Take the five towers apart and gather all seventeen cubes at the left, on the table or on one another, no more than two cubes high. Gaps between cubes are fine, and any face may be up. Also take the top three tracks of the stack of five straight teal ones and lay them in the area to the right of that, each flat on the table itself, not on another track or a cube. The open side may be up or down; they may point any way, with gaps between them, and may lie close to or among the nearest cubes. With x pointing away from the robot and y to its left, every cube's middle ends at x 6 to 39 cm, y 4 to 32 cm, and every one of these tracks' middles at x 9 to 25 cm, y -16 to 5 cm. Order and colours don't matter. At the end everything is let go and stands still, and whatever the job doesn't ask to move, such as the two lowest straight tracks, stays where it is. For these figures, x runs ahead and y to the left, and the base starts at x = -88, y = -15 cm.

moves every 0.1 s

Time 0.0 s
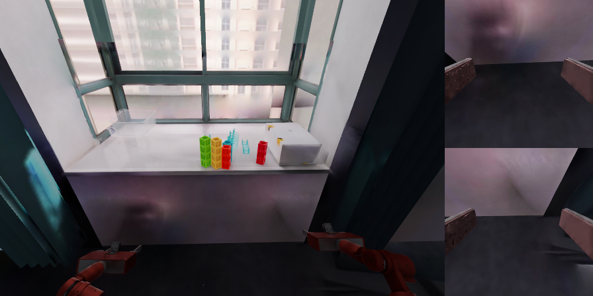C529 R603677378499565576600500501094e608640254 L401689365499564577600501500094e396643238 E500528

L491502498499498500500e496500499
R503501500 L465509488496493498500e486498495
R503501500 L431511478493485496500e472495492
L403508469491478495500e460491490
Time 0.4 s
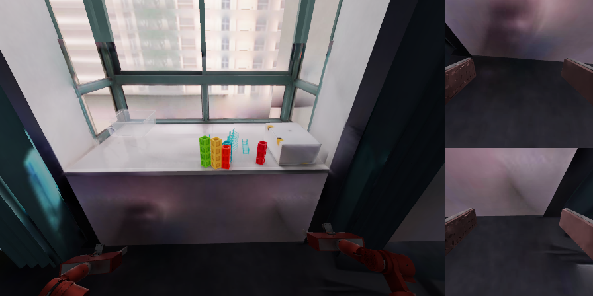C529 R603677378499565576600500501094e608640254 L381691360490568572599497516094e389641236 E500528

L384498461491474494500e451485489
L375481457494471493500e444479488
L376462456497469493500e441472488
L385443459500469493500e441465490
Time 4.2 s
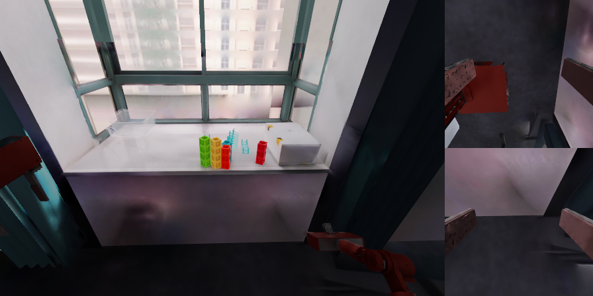C529 R603677378499565576600500501094e608640254 L380593324500600502502498600094e342550281 E500528

hold
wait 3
B505500495
B510500491
B514500487
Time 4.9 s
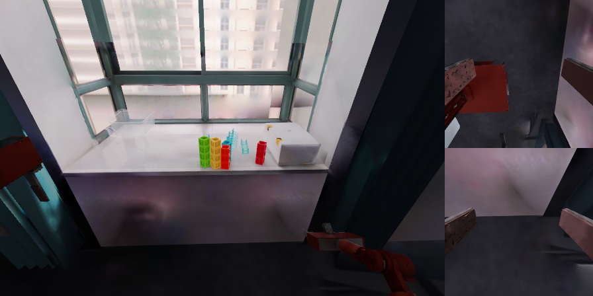C529 R603677379499565576600500501094e608640254 L381593325500600502503498600094e342550283 E500528

B517500485
B518500484
B518500483
B519500483
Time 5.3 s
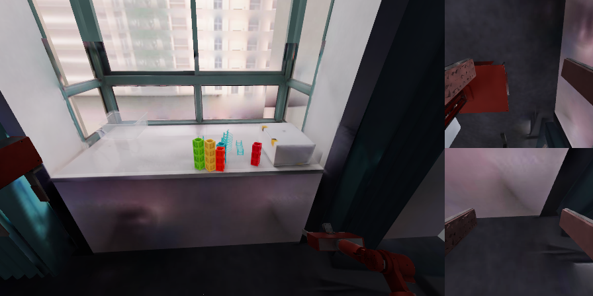C529 R601669381500565576600500500094e604632256 L378585330500600502504498600094e339542289 E500528

B519500483
B519500483
B519499483
B518499483
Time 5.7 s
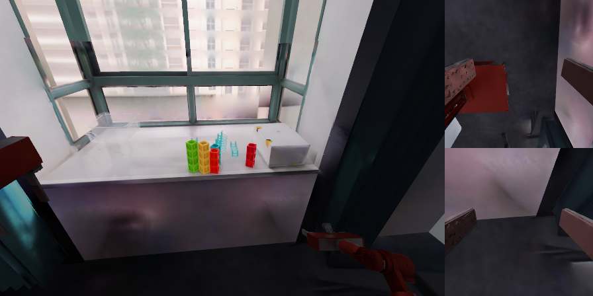C529 R601673379501565576600500499094e603636254 L378589330500600501505498600094e338546288 E500528

B518499484
B518499484
B518500484
B519500483
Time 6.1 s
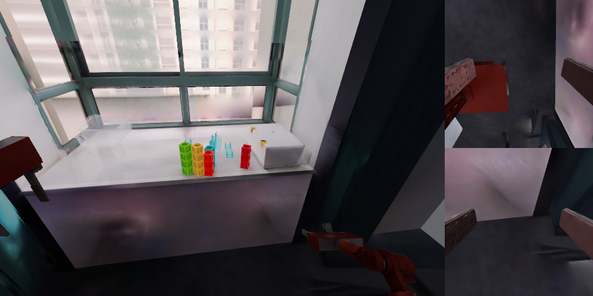C528 R601674380501565576600500499094e604637255 L378589329500600501504498600094e339547288 E500528

B519500483
B519499483
B519499483
B518499483
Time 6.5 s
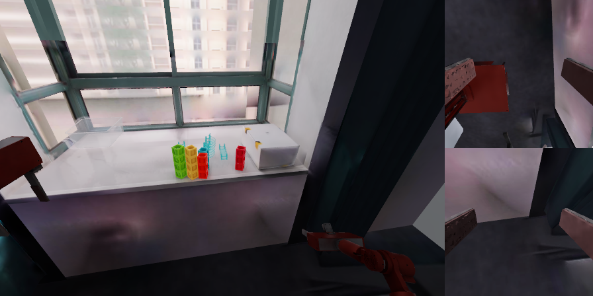C529 R602673381500565576600500500094e606636256 L380589330500600501504498600094e340547288 E500528

B518499483
B518500483
B519500484
B519500484
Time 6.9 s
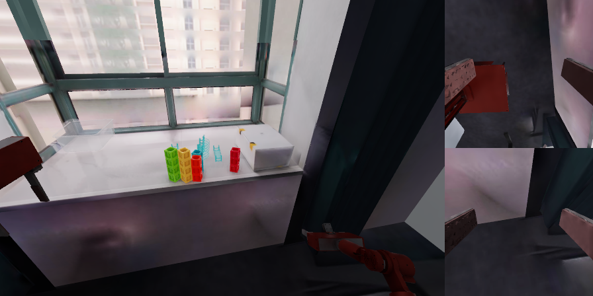C529 R603676381500565576600500500094e607639256 L381592329500600501504498600094e342549287 E500528

B519499483
B519499483
B518499483
B518500483
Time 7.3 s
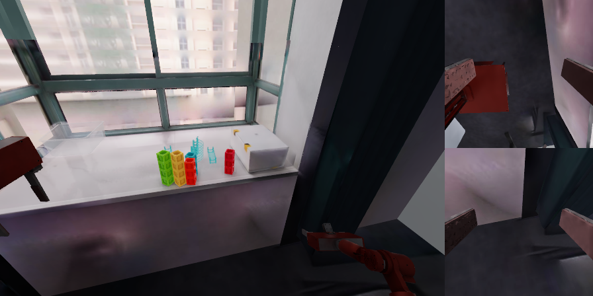C529 R601671378500565576600500500094e605634253 L378587327500600501504498600094e339544285 E500528

B518500484
B519500484
B519499484
B519499483
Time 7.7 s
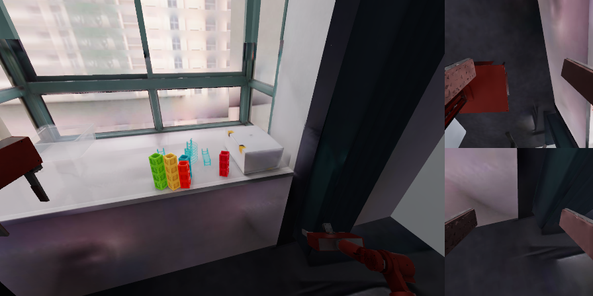C529 R600675380500565576600500500094e604638255 L377591328500600501504499600094e338548286 E500528

B519499483
B518499483
B518500483
B518500483
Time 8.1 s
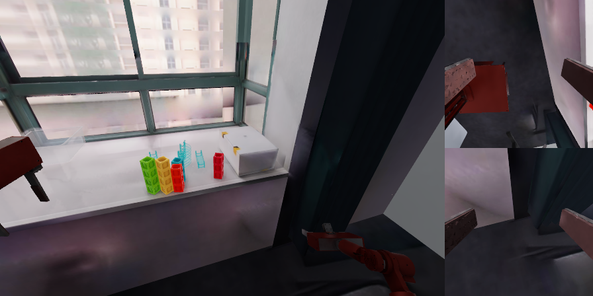C529 R604677379500565576600500500094e608640254 L381593326500600501503499600094e342550285 E500528

B519500483
B519500483
B519499484
B519499484
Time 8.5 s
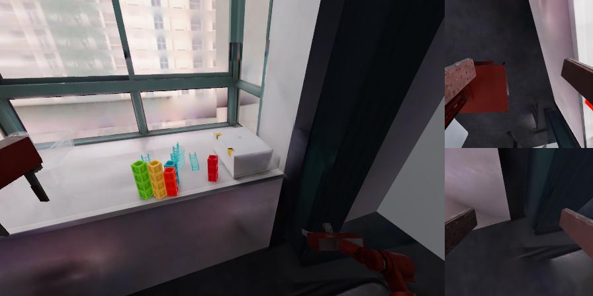C528 R608673379499565576600500501094e613636254 L386588325500600501503499600094e347546283 E500528

B518499484
B518500483
B518500483
B519500483
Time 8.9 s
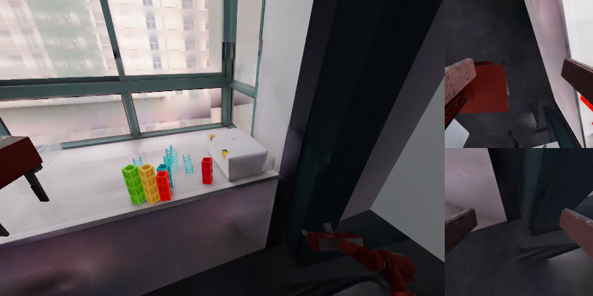C528 R602676374501565576600500499094e604640249 L378592324500600501505499600094e339550283 E500528

B519500483
B519499483
B519499483
B519499484
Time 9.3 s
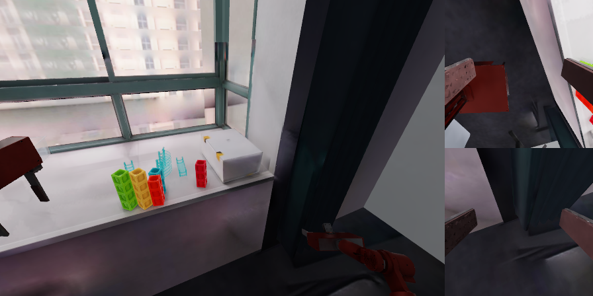C529 R601678379501565576600500499094e604641254 L378594329500600501504499600094e339552288 E500528

B519500484
B519500483
B518500483
B518500483
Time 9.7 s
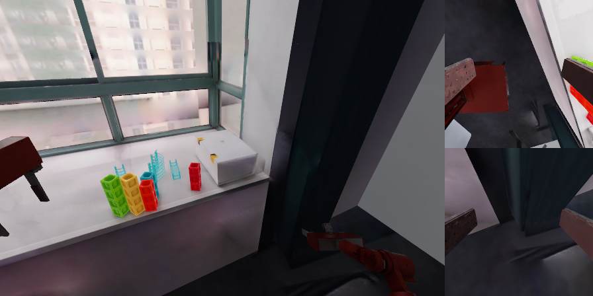C529 R604675381500565576600500500094e608638256 L381590329500600501504499600094e342548287 E500528

B518500483
B519500483
B519499483
B519499484
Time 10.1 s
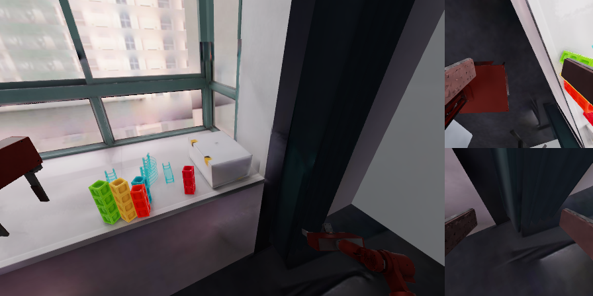C529 R603670383500565576600500500094e607633258 L380586331500600501504499600094e341543290 E500528

B519499484
B519500484
B519500483
B519500483
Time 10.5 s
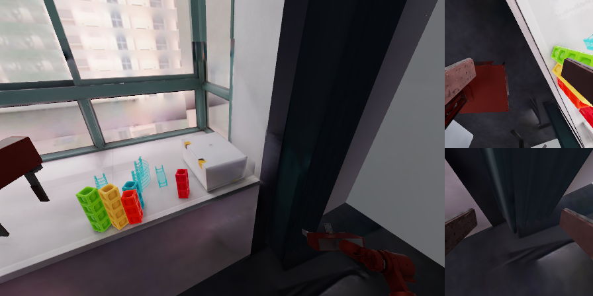C529 R599671384500565576600500500094e603635259 L376587332500600501504499600094e337545290 E500528

B518500483
B518500483
B518500483
B519499483
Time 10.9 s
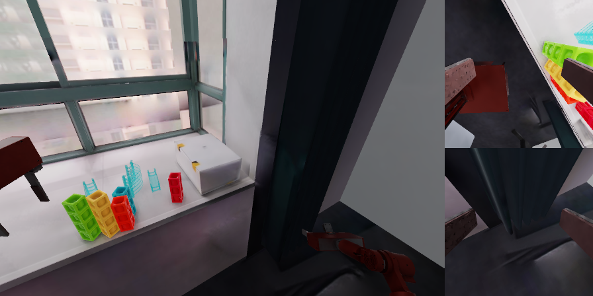C529 R604673379500565576600500500094e608636254 L382589327500600501504499600094e343546286 E500528

B519499484
B519499484
B519500484
B519500483
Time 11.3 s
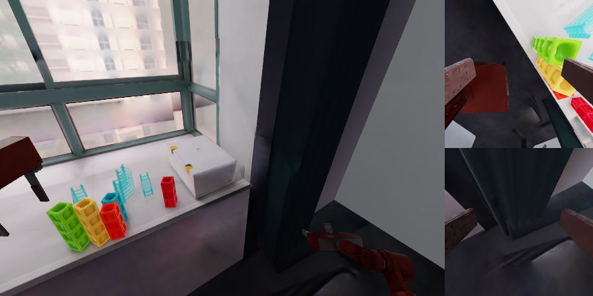C529 R604676383500565576600500500094e608640258 L382592330500600501503499600094e343550288 E500528

B519500483
B519500483
B518500483
B518500484
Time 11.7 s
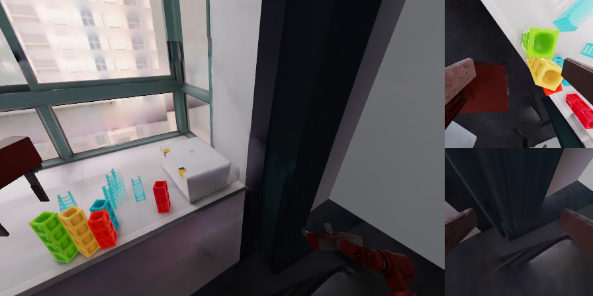C529 R604675381499565576600500501094e609639257 L382591327500600501502499600094e343549284 E500528

B518500484
B519500484
B519500483
B519500483
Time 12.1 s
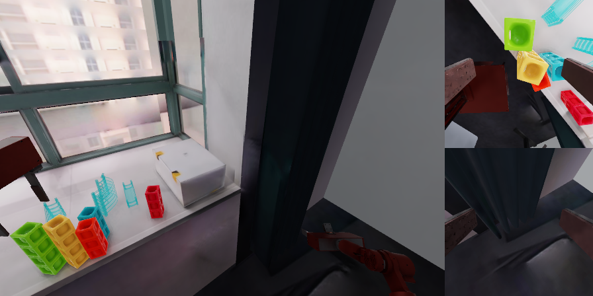C529 R601671379500565576600500500094e605634254 L378587328500600501504499600094e339544286 E500528

B519500483
B519499483
B514499488
B509500493
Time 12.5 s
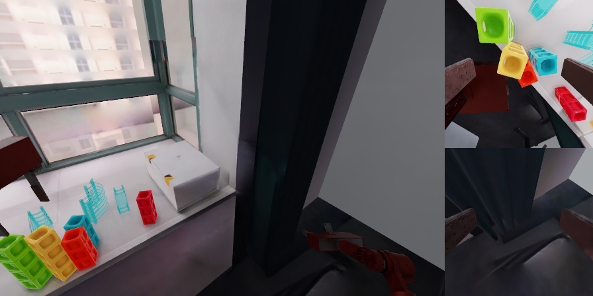C529 R598674379500565576600500501094e603637254 L376590326500600501503499600094e337548284 E500528

hold
hold
hold
hold
hold
